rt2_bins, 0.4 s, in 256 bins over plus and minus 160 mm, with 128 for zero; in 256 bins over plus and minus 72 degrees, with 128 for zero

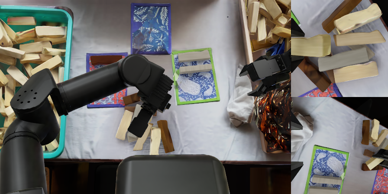R 374 -276 194, -15 41 -90, 94 34 -1, 55. L 328 1 98, 2 -2 -100, 50 87 0, 32. Camera 146 33 1171, 19 0 -98, 0 -100 0

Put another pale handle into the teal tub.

0 128 128 128 128 128 128 122 132 141 135 128 126 125 255
